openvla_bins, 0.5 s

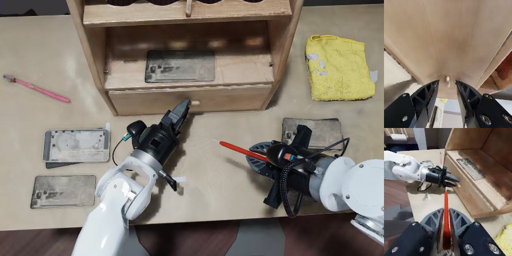R 119 52 637, -56 -14 81, 43 -89 14, 10. L -10 -50 792, 53 -76 38, 8 -40 -91, 36. Camera 835, 2 -30 -96

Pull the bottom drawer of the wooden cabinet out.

126 127 123 124 129 115 0 128 128 128 128 128 128 0
